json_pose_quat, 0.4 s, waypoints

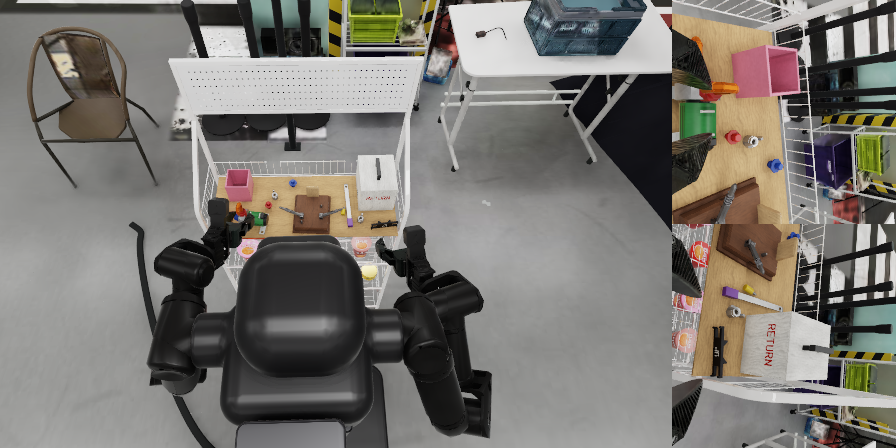R 367 -255 207, 82 13 -55, 16 -99 1, 70. L 475 214 166, 81 -12 -58, -14 -99 1, 39. Camera -196 -49 1268, 50 -3 -87, -3 -100 2
{"right": {"position": [0.367, -0.255, 0.207], "rotation": [0.036, -0.878, -0.074, -0.472], "gripper": 0.070}, "left": {"position": [0.475, 0.214, 0.166], "rotation": [0.035, 0.886, -0.060, 0.457], "gripper": 0.039}}

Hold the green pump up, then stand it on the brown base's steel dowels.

{"right": {"position": [0.373, -0.245, 0.177], "rotation": [0.033, -0.923, -0.092, -0.373]}, "left": {"position": [0.488, 0.237, 0.139], "rotation": [0.023, 0.931, -0.065, 0.357], "gripper": 0.038}}
